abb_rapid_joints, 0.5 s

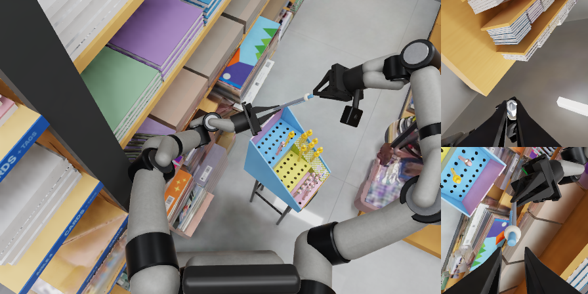R joints 23 141 52 -81 -1 -84 -10, 462 -236 504, 20 55 -81, -5 83 55, 22. L joints -74 3 -112 -52 -112 68 0, 489 -144 381, 26 -94 22, 83 34 45, 8. Camera -43 41 1259, 42 -2 -91, -2 -100 1
T_ROB_R: MoveAbsJ [23.3,140.7,52.4,-81.3,-1.1,-83.8,-9.9], vmax, fine, tool0;
T_ROB_R: g_MoveTo 21.7;
T_ROB_L: MoveAbsJ [-74.2,3.3,-112.5,-51.8,-112.3,67.8,-0.2], vmax, fine, tool0;
T_ROB_L: g_MoveTo 8.4;

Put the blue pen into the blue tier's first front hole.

T_ROB_R: MoveAbsJ [22.6,141.0,51.3,-85.7,-4.7,-79.6,-6.3], vmax, fine, tool0;
T_ROB_R: g_MoveTo 22.2;
T_ROB_L: g_MoveTo 0.0;
